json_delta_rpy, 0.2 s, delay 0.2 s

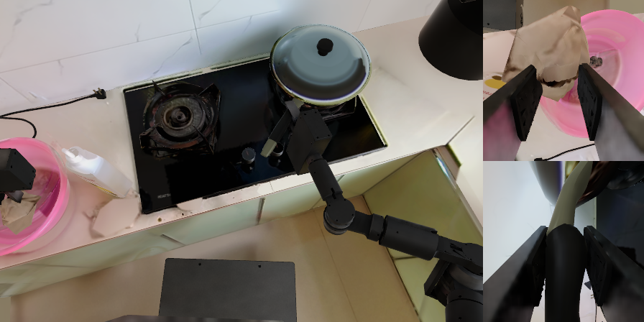R 572 -179 180, 94 31 -15, -19 9 -98, 24. L 297 435 255, -14 19 -97, -14 97 21, 27. Camera 159 -76 832, 37 3 -93, 3 -100 -2

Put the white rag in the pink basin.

{"right": {"grip": 0.00}, "left": {"position": {"x": 37.8, "y": 24.6, "z": -37.4}, "rotation": {"roll": -4.8, "pitch": -0.2, "yaw": 20.6}, "grip": 0.00}}
